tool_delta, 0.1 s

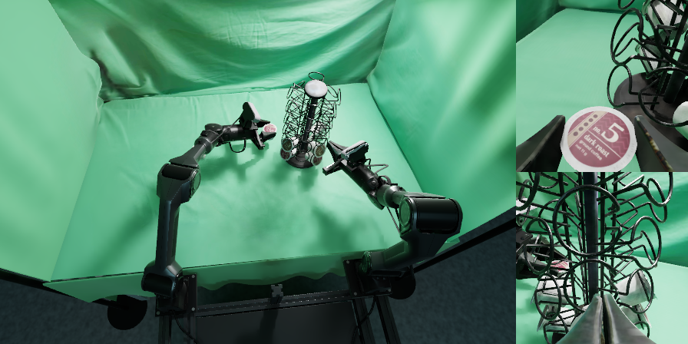R 223 813 544, -51 16 84, 85 0 52, 0. L 33 904 679, 86 35 36, 40 -3 -92, 48. Camera 991, -1 87 49, 100 1 0

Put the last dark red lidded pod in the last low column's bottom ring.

R500500500 L493526475497501500495
